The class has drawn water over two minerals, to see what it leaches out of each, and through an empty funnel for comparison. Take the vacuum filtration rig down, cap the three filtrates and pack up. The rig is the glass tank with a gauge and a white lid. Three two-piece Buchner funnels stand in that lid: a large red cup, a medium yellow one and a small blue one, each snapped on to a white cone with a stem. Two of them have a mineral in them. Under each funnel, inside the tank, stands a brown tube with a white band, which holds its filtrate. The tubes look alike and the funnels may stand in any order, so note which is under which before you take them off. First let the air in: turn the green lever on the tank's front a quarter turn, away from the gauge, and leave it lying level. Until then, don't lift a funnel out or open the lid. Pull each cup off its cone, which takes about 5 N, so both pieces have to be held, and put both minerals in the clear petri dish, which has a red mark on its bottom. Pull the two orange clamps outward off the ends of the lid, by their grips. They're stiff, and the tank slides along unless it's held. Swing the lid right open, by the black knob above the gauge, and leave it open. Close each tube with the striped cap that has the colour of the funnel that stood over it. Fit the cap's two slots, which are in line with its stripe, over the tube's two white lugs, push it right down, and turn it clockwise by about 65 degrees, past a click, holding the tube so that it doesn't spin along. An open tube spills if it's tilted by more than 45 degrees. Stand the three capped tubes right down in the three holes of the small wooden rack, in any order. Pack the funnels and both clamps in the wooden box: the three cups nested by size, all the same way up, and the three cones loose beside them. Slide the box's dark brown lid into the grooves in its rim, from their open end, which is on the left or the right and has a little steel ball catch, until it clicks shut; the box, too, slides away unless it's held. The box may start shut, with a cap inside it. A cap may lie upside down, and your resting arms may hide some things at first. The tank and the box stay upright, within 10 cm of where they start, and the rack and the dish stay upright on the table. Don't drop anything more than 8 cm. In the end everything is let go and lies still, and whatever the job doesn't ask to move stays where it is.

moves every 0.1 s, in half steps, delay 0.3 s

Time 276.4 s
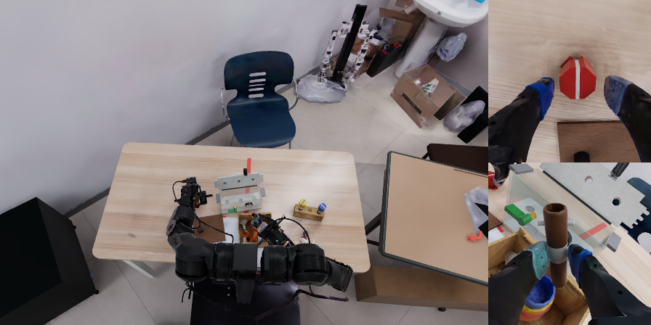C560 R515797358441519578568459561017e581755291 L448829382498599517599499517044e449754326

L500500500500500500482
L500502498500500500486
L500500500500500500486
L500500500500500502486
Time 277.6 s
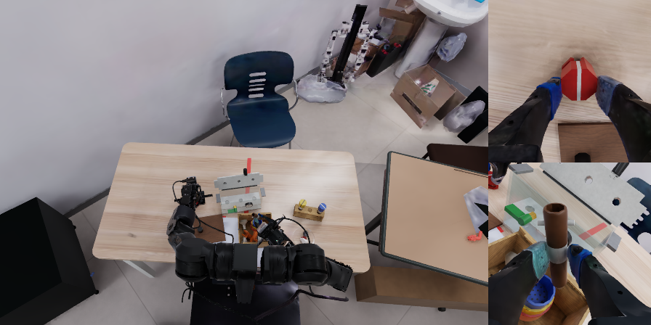C560 R515797359442519579568458560016e581755291 L448828383497598517599500517029e449754325

R494488498 L504452496504506498490
R494496496 L512452495506510494490
L517442487506516492490
Re493504486 L517430487508520494490
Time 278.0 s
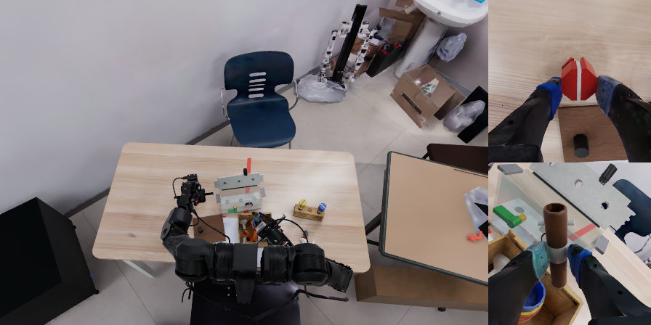C560 R515794359446517582569453555016e581755290 L449819383498598519599500512029e444754322

Re493506484 L519430487510520493490
L523430487510522491490
L521428487508522492490
L514454491506514496490
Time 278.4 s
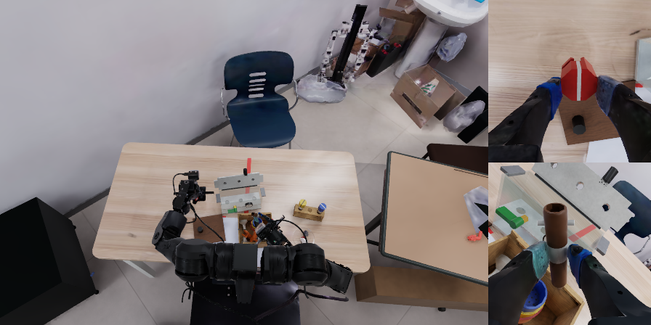C560 R515794359446517582569453555016e581755289 L452808381504597523600496501029e438752318

L514454491506514496490
L519444485506518494490e468470494
L521428489510522491490e462460494
L508452494506514498490
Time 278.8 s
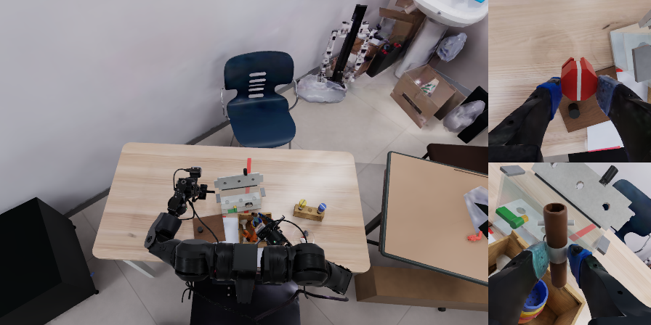C560 R515794359446517582569453555016e580755288 L456796379510596528599493489029e433749315

L516454491508516498490
L529444482508522494490
L533440482508524492490e476466497
Re495502488 L543456476510524493490e478468495
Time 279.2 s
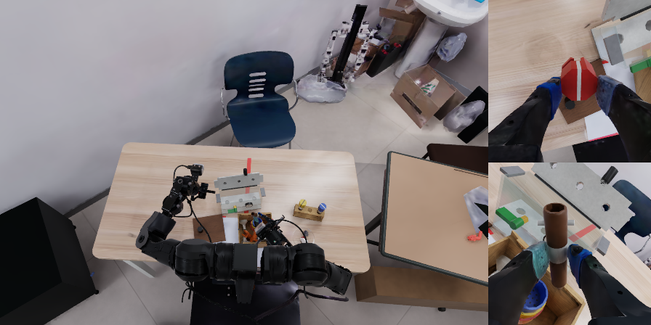C560 R514794359446517582569453555016e580755288 L459786377517594531597490477029e428744314

Re495504488 L552470469512524495490
L556480467508524494490
L558492465506522494490
L564498462508522492490
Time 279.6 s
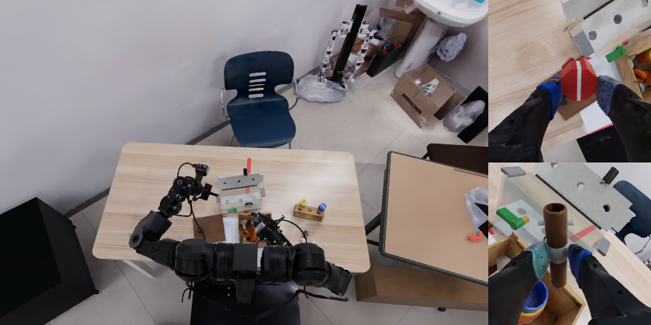C560 R514794359446517582569453555016e580756287 L467776374526591533591488461029e425740313

L568502456508524492490e500502496
L542504472504514496490e498496500
L541502474504514498490
L554496471508518496490
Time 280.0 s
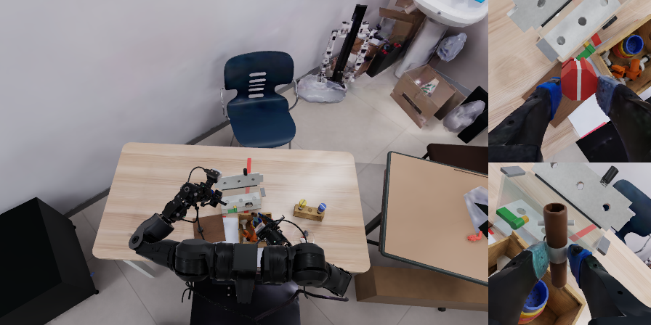C560 R514794359446517582569453555016e579756287 L479774367536587534583487446029e424741312

L568496462510524493490
L545498475506516496490
L543502476504514496490
L551504473508516496490
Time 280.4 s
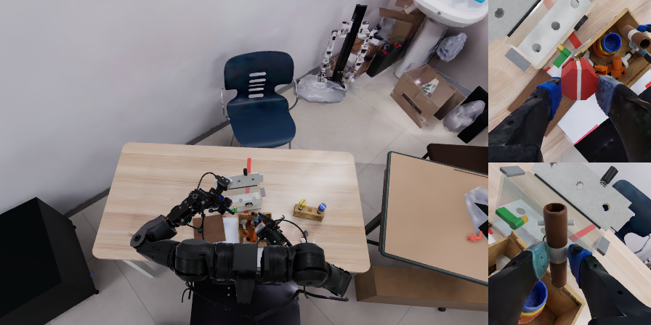C560 R514794359446517582569453555016e579756287 L488774361542585533576487436029e425742312

L558502467506518494490
L541502476504512496490
L531508484502510496490
L527512488502508498490
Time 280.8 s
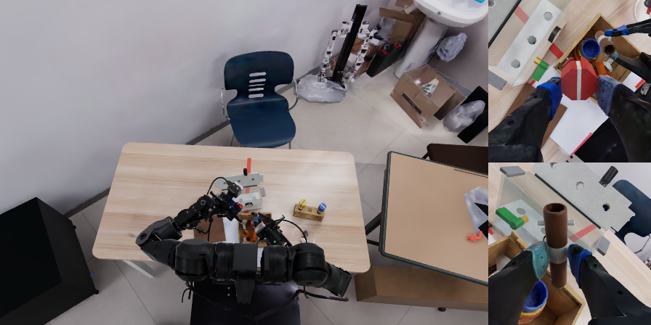C560 R514794359446517582569453555016e579756287 L498775356548582532568488428029e428745314

L526514491502506498490
L520512493502506498490
L512512495
L508512498
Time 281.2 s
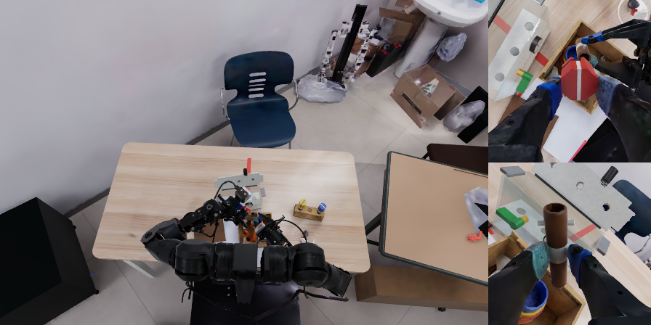C560 R514794359446517582569453555016e579756287 L505776353552580531563489423029e431748315

L506514502
L506516504
L504516502
L504512500
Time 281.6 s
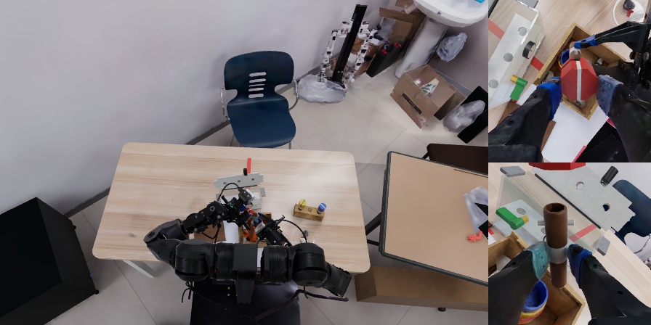C560 R514794359446517582569453555016e579756287 L507777353553579530561489422029e433749315

L502510500
L502508502
L500506500
hold
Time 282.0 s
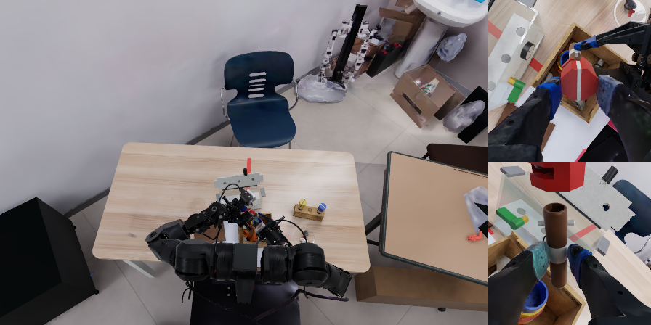C560 R514794359446517582569453555016e579756287 L508779353553579530561489422029e434750315

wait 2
L500506500
L502508502498498500490
L504512502496494498490
L504516502496492498490
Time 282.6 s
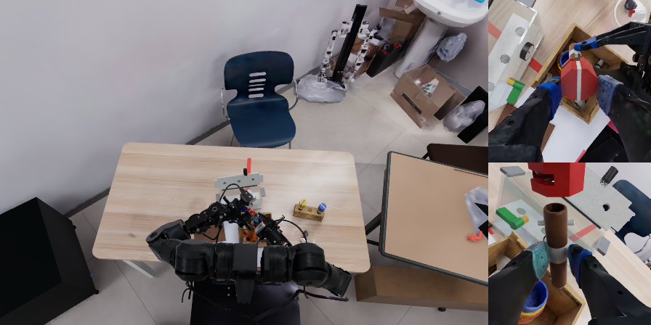C560 R514794359446517582569453555016e579756287 L509780353553579530561489422029e434750315

L502512500496496498490
L502512500
L504512502
L506516500498498500490
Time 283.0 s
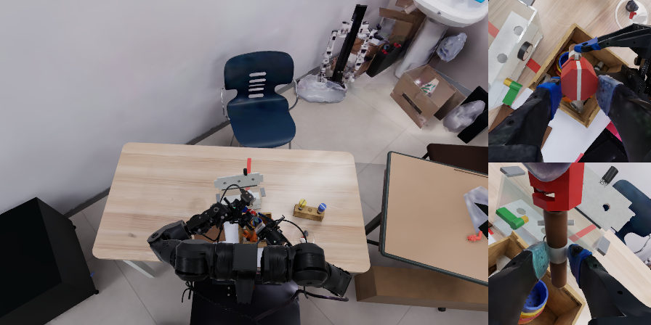C560 R514794359446517582569453555016e579756287 L509782353553579530563487423029e435751315

L506514502
L506512502
L502508502
L500504500
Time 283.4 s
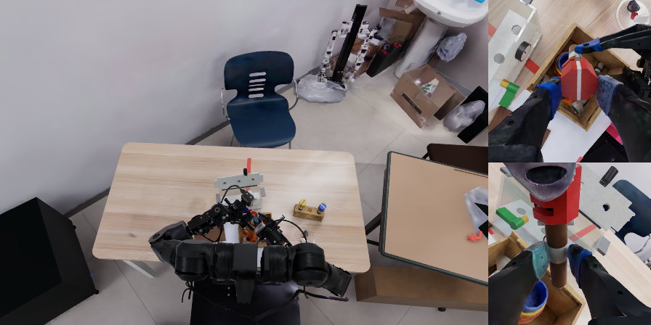C560 R514794359446517582569453555016e579756287 L510784354553579530563486424029e436752314

hold
hold
L500504502
L502508502
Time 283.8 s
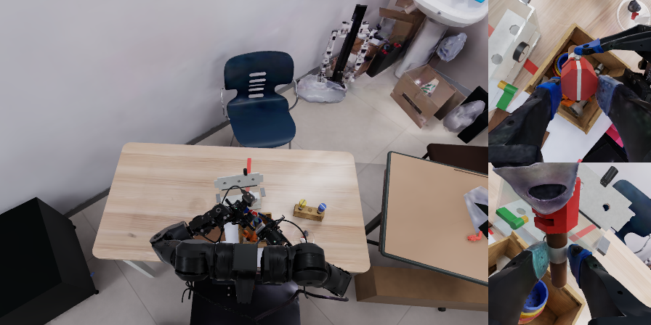C560 R514794359446517582569453555016e579756287 L511785354553579530564486424029e436753314

L504512504
L506514504
L504512502
L502510502
L502508502
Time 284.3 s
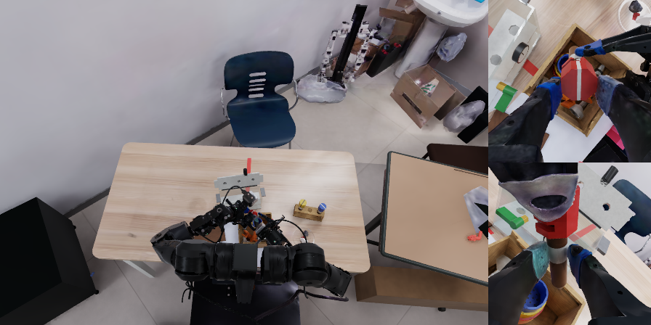C560 R514794359446518582569453555016e579756287 L512787354553579530564486424029e437753314

R500500500496490498490 L502506502504512504490
R498498498490478497490 L500504500510524507490
R496492502490472495490 L500500502514530507490
R496490506492474496490 L500498506516532507490
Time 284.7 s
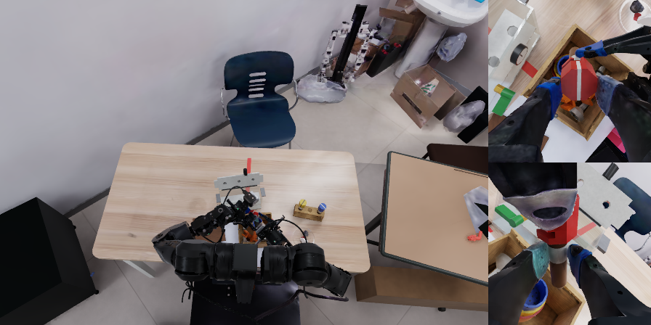C560 R515795359446520582569454556016e580755287 L512789354553579530563486423029e437754315

R496490504492476496490 L500498504516532507490
R496490502492476496490 L498500502516530507490
R494490502492474494490 L498500502514530507490
R494492502492474496490 L498500500514530507490
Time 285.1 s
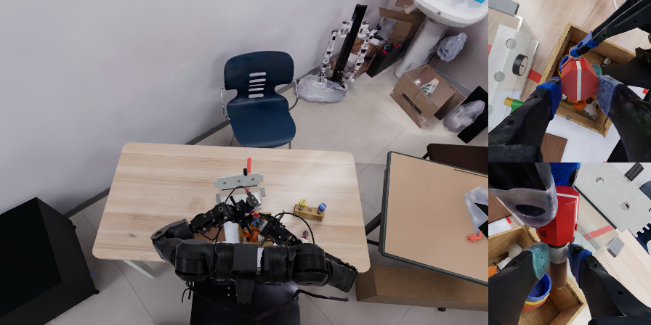C560 R515796358434529569556457571016e584752290 L513789355555579526546497411029e437752316

R494490504492474496490 L498498502514530507490
R496492504490474497490 L498500502514530507490
R496490504490474497490 L498498506516530507490
R496490504490476499490 L498498504516530507490
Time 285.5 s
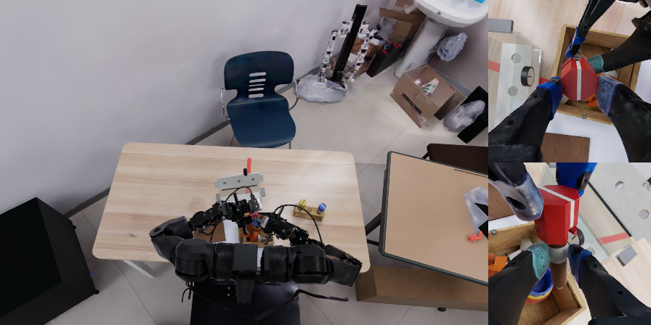C560 R515796357424537554540461583016e587749295 L512789354557580522525509404029e435750319

R496490506496486500490 L498498504508516504490
R496490506
R494494500
R494494500
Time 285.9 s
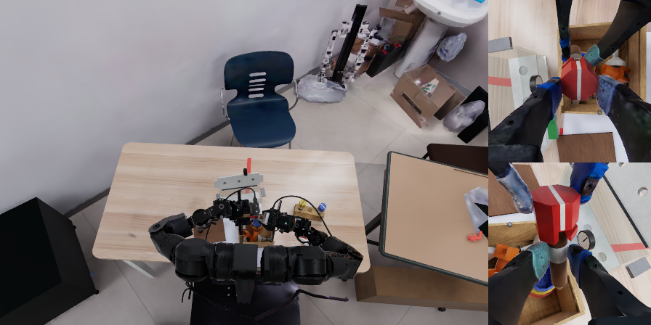C560 R515796357418544538524466591017e587747300 L512789355557580519505519402029e435748321

R494494500
R494494500
R494494500
R494494500
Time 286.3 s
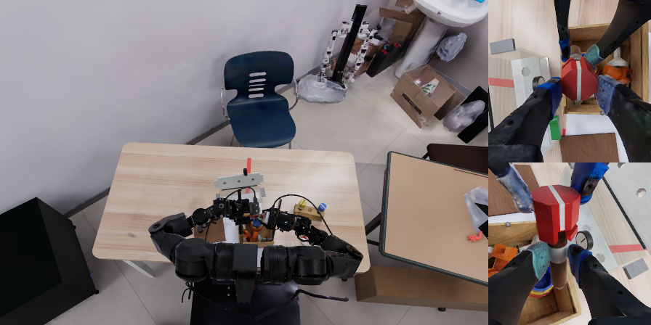C560 R515796357418544537523466591016e587747300 L512788355557580519504520402029e435747321

R496494500
R496494500
R496496500
R496496500
R496496500
R498496500
R498496500
R496496500
R498496500
R498496500
R498496500
R498498498
R498498500
R498498500 L500502500500500500518
R498496500 L500502500500500500518
R506510502 L500500500500500500513
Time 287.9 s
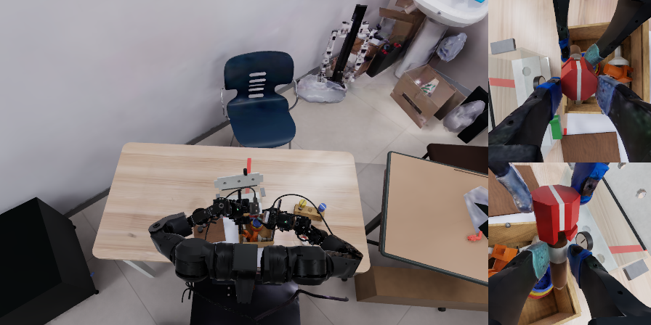C560 R514796358418544537523466591016e587747301 L512788356557580519504520402029e435747321

R522526503497504488490 L500496504
R518520503498504492490 L500496504
R512514501500502494490 L500498504
R506508500
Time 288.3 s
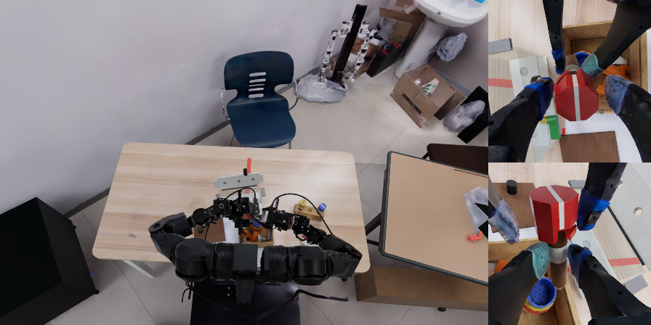C560 R511792357415539535523467592016e587748301 L512789355557580518503520402045e435747321

R504506500 L496490498
R504504500 L492480496
R506502498500502500490 L482468495500496498500
R508498496500504500490 L470460496500490496500
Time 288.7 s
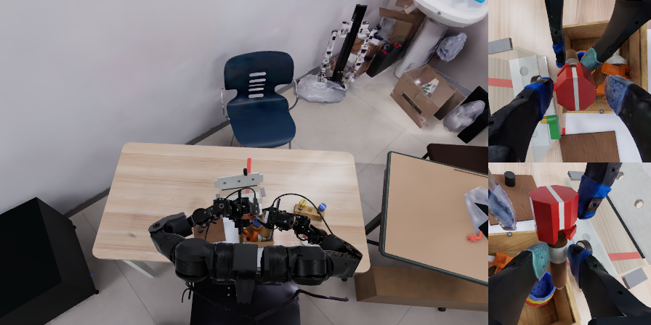C560 R513794357416541536523467591016e587747301 L512789355557580518503520402045e434747321

R522492491500514506490 L458474500500480494500
R531486486503522510490 L452490507500472492500
R547484477503528512490 L446510505496466492500
R553478475503532514490 L446516507495462490500
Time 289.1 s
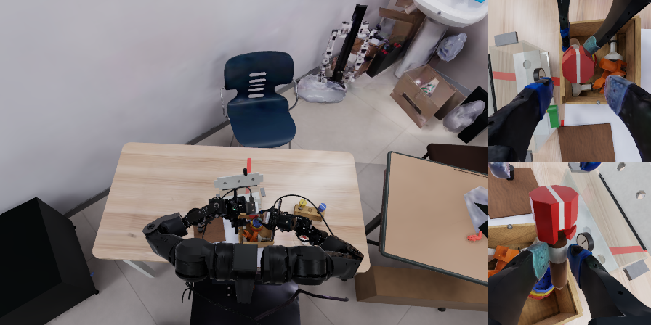C560 R515795357418542538525467591016e588746299 L508783354557579520508519402045e431744319

R559478473503534514490 L444518507495462490500
R557478473505534516490 L444518509495462490500
R556480471503534516490 L444518509495462490500
R556480471503534516490 L444520507493462490500
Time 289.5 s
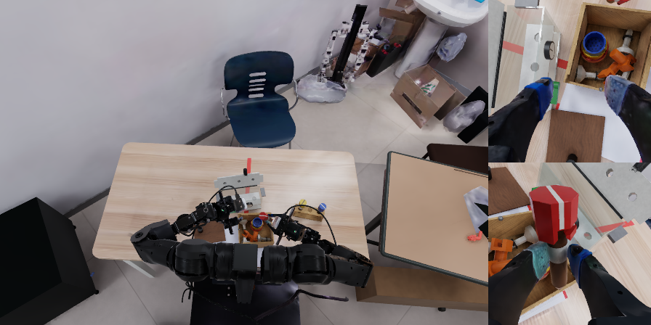C560 R526792354426535557547467582016e593741292 L498785356556576533533516407045e424740311

R555482481503532514490 L444520507493462490500
R555486489503534514490 L442520509493462490500
R555492509505536514490 L440522509493460490500
R551500523505534514490 L440522509496460492500
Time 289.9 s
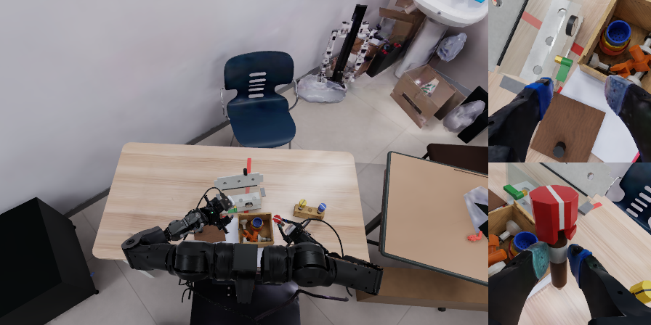C560 R539789349439527575569471566016e596734286 L487788359551573546557511419045e419736304

R554504539507536514490 L444520507496464492500
R555508545505536514490 L448520507494466492500
R553508547505536514490 L458514506496472494500
R553504551507536514490e473542485 L472510504498482496500
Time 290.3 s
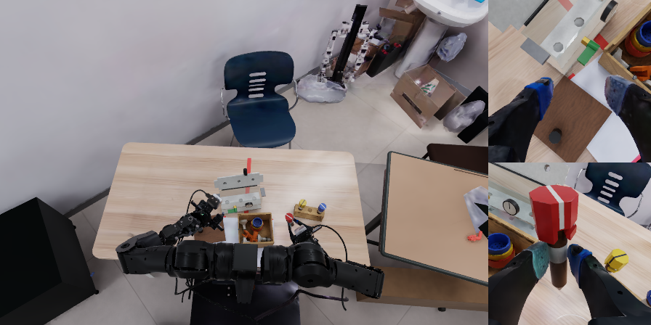C560 R550787352457520588586478546016e596734283 L477791361543571556577504437045e417732300

R553502551509536514490e471544488 L486506501498492498500
R557508547507538514490 L492502500
R555510547505538514490 L496500502
R555504551507536514490
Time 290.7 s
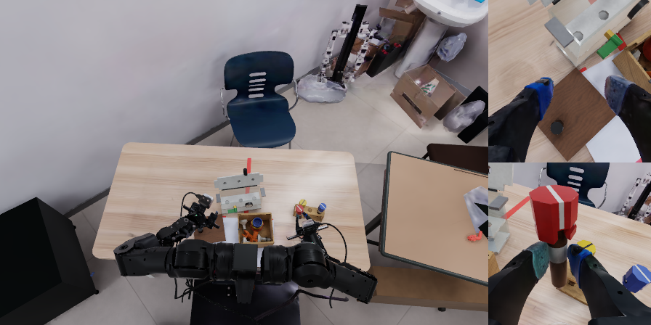C560 R561789361480514597596485522016e592741281 L470793362536571561586499449045e417731298

R534498534504522508490
R530504526504520506490
R532508528504522506490
R530506528504520506490
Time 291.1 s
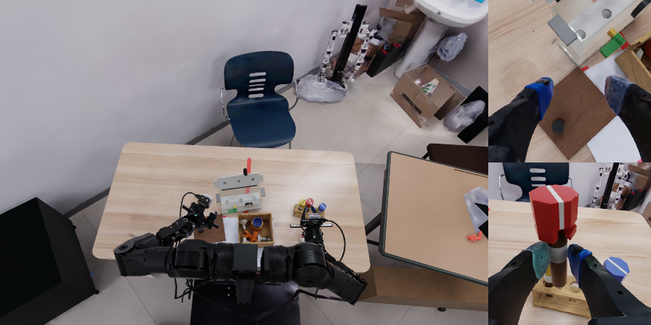C560 R571792369502511599600494499016e586748281 L469794362536571561587499450045e417731298

R521508521504512504490
R515514515502510504490
R511516511502508504490
R505508512504504504490
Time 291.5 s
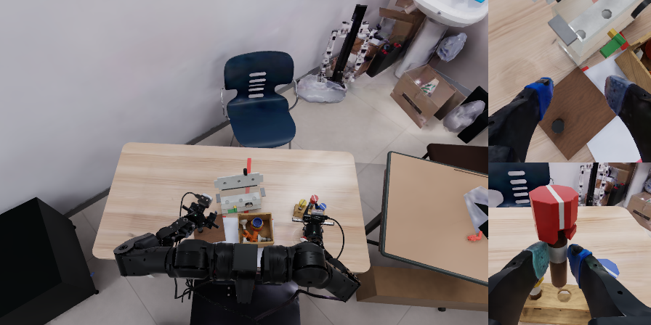C560 R576794373514510598599497486016e583752283 L469794362536571561587499450045e417731298

R502506508
R500506506
R498510506
R498506506
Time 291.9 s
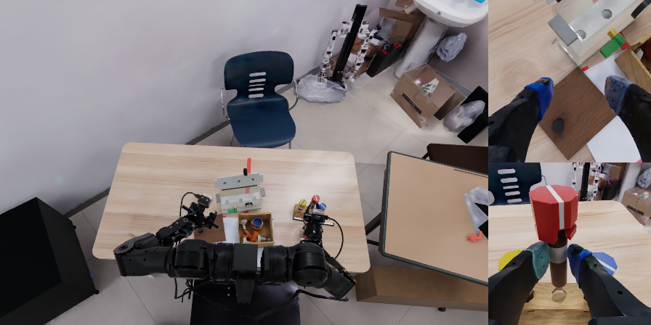C560 R578798375518511598598499482016e580755285 L469794362536571561587499450045e417731298

R496504504
R496500504
R496498504
R496496506
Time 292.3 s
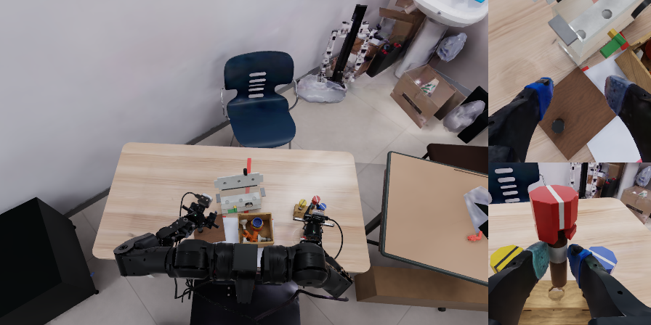C560 R579800375519511598598499481016e579756286 L469794362536571561587499450045e417731298

R496494506
R494494506
R494494504
R496496504
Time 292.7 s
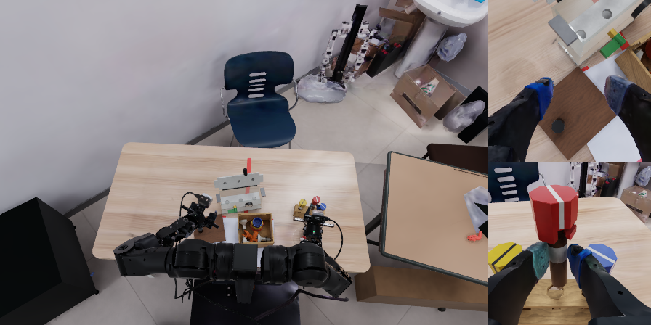C560 R579801375519511598598499481016e578756286 L469794362536571561587499450045e417731298

hold
hold
hold
hold
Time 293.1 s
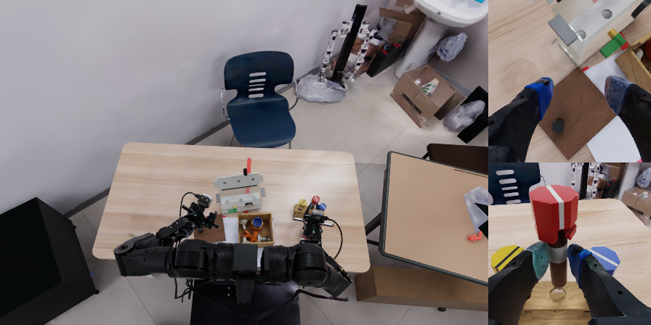C560 R579800375519510598598500481016e578757286 L469794362536571561587499450045e417731298

hold
R498502498
R498506498
R496510496
R498514498
R498516500
R500522500
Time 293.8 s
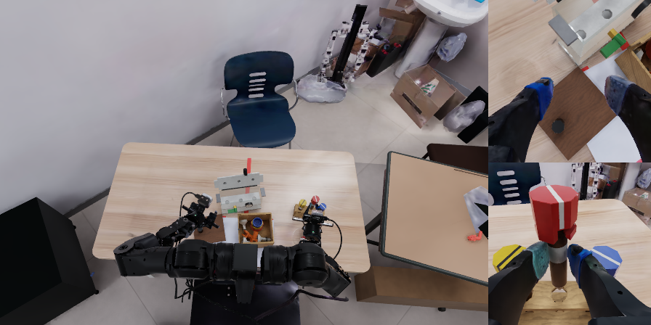C560 R578801375519509598598500481016e578757287 L469794362536571561587499450045e417731298

R500526500
R502532500
R502532500
R504526498
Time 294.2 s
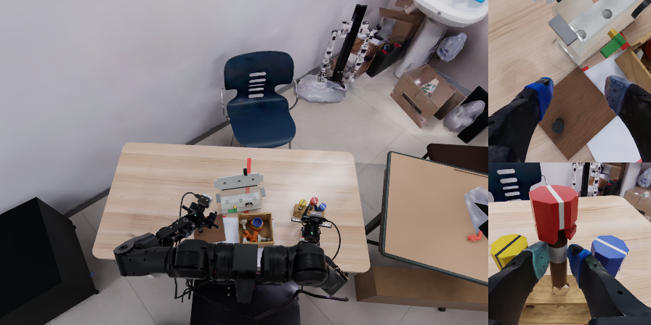C560 R578804375518509598598500482016e575759288 L469794362536571561587499450045e417731298

R502522498
R502518500
R500518500
R502516500
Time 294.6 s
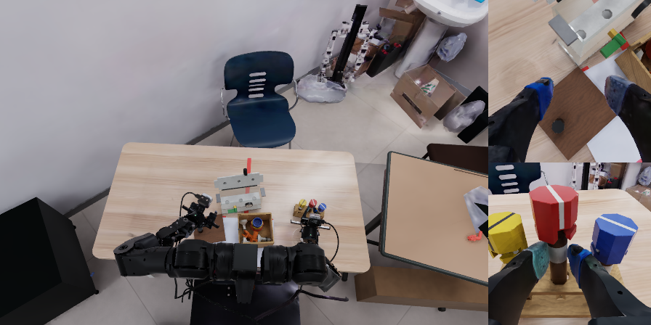C560 R578810375518509598598500481016e571761292 L469794362536571561587499450045e417731298

R502512500
R502510500
R500512500
R500510500
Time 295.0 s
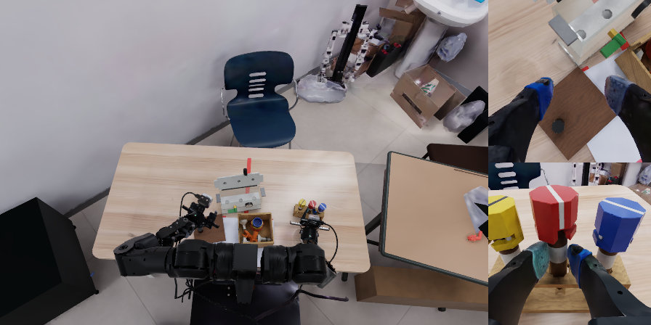C560 R578813375519509598598500481016e568762294 L469794362536571561587499450045e417731298

R502504500
hold
hold
hold
